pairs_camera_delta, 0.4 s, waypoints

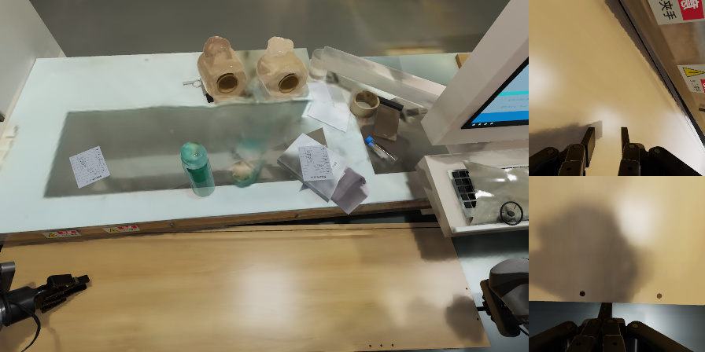R 615 374 806, -6 46 88, -7 -89 46, 0. L -508 299 797, 57 -7 82, 53 -73 -43, 31. Camera 893, 3 -51 -86

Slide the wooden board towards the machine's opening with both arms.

R: position x=-22 y=+14 z=+0 rotation rx=-3.3 ry=-4.3 rz=+0.8 | L: position x=+2 y=-14 z=-20 rotation rx=-0.6 ry=-1.2 rz=-1.0 grip=+1
